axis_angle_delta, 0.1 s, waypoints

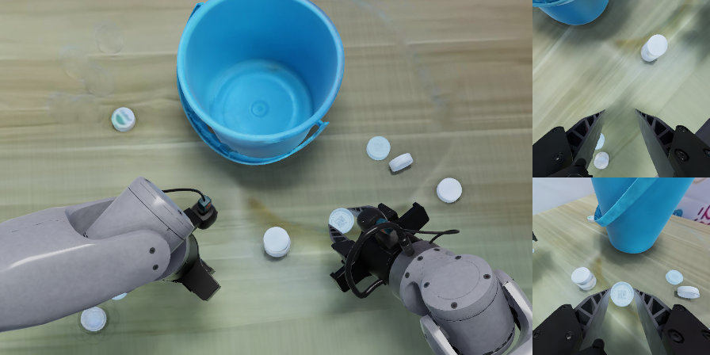R 308 -111 68, 59 38 -71, 54 -84 0, 31. L 276 103 70, 6 -9 -99, -77 -64 1, 44. Camera 100 15 1097, 26 -3 -97, -12 -99 0

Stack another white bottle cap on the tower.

right position: -2.6 5.0 0.6; rotation: 0.11 0.35 0.93 1.6; gripper: 2.5
left position: -0.7 7.0 -0.5; rotation: 0.49 0.26 -0.83 7.9; gripper: 4.4
